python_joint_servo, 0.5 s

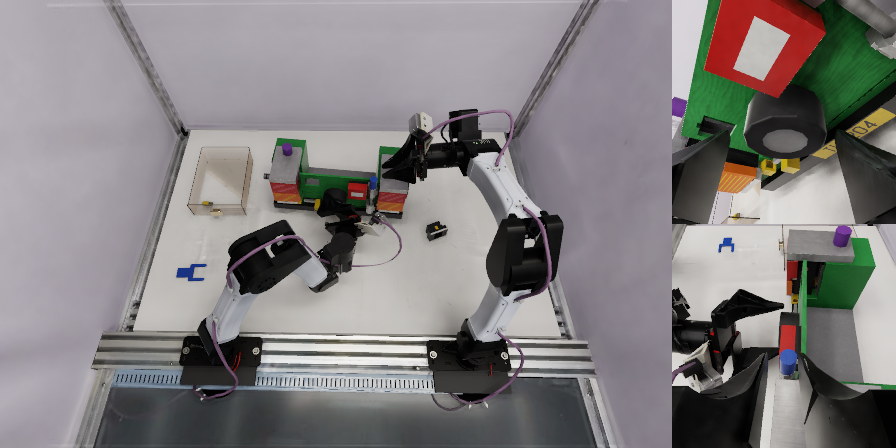R joints 7 104 90 -35 -77 -50, 387 -99 254, 3 98 -17, 100 -3 3, 26. L joints -56 123 49 75 -50 60, 377 21 101, 99 -10 0, -5 -49 -87, 89. Camera -173 12 956, 50 1 -87, 2 -100 -1
right.servo_j([0.122, 1.810, 1.563, -0.606, -1.338, -0.868])
right.gripper.move(0.026)
left.servo_j([-0.977, 2.153, 0.848, 1.311, -0.867, 1.051])
left.gripper.move(0.089)

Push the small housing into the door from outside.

right.servo_j([0.088, 1.726, 1.483, -0.573, -1.261, -0.809])
right.gripper.move(0.030)
left.servo_j([-1.049, 2.119, 0.815, 1.316, -0.942, 1.049])
